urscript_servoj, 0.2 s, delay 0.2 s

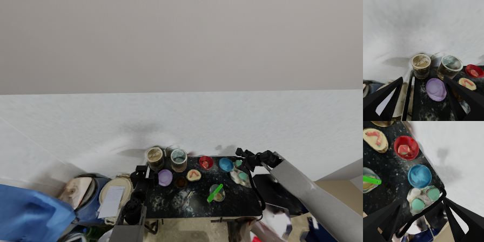R joints -1 -50 18 100 3 -40 45, 535 -335 187, 40 25 -88, 80 -57 20, 89. L joints -31 4 2 -125 4 26 -1, 447 241 267, 93 0 -37, 0 -100 0, 89. Torso joints -88. Base. Camera 157 59 897, 74 0 -67, 0 -100 0
servoj([-0.0137, -0.8665, 0.3088, 1.7499, 0.0568, -0.6922, 0.7797]) # right
rq_move(2) # right
servoj([-0.5371, 0.0652, 0.0325, -2.1810, 0.0702, 0.4568, -0.0102]) # left
rq_move(3) # left
set_torso([-0.088])
set_base([0.000, 0.000, 0.0000])

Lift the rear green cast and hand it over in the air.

servoj([-0.2236, -0.9141, 0.5100, 1.6102, 0.1876, -0.6018, 0.9856]) # right
